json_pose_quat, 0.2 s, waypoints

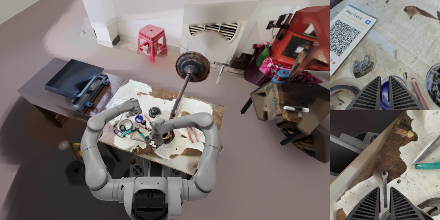R 392 0 39, -2 5 -100, 89 45 0, 22. L 680 191 47, 36 13 -92, 34 -94 1, 16. Camera -118 -42 1335, 55 -2 -84, 0 -100 2
{"right": {"position": [0.392, 0.000, 0.039], "rotation": [0.021, -0.524, -0.851, -0.014], "gripper": 0.022}, "left": {"position": [0.680, 0.191, 0.047], "rotation": [0.031, -0.966, -0.171, -0.191], "gripper": 0.016}}

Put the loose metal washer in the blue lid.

{"right": {"position": [0.393, -0.001, 0.034]}, "left": {"position": [0.684, 0.193, 0.040], "rotation": [0.032, -0.966, -0.171, -0.189]}}
